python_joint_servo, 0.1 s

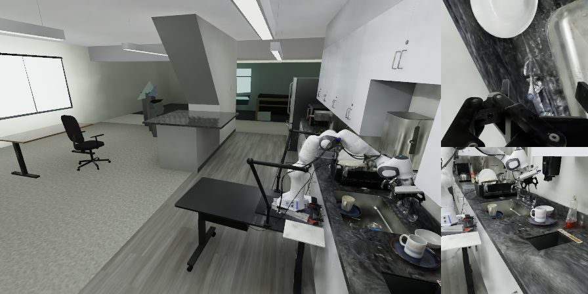R joints -27 17 17 -108 1 146 -86, 700 -122 324, 37 3 -93, -88 31 -35, 79. Camera -16 -1718 1137, -34 88 -32, 93 36 0
arm.servo_j([-0.466, 0.295, 0.291, -1.889, 0.025, 2.550, -1.501])
arm.gripper.move(0.079)

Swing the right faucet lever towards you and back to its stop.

arm.servo_j([-0.470, 0.301, 0.293, -1.888, 0.035, 2.550, -1.514])
arm.gripper.move(0.080)
